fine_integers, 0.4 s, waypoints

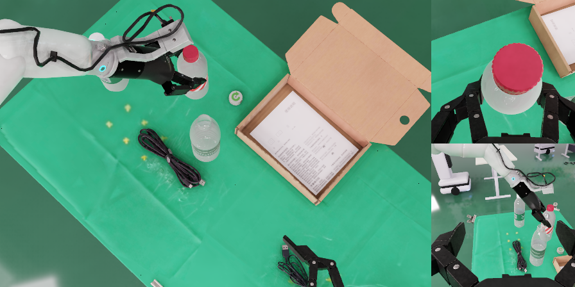R 356 -36 459, 16 97 -21, 98 -17 -4, 107. L 610 288 139, 57 -29 -77, -44 -90 1, 60. Camera 311 -18 1181, 19 16 -97, 64 -77 0
35622,-3608,45933,-15131,-12255,-11816,10740,60986,28805,13912,27336,-6355,9924,5981

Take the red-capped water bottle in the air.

37144,2350,33628,-16508,-12812,-11193,10230,49269,26957,18747,24597,-11321,9029,1885
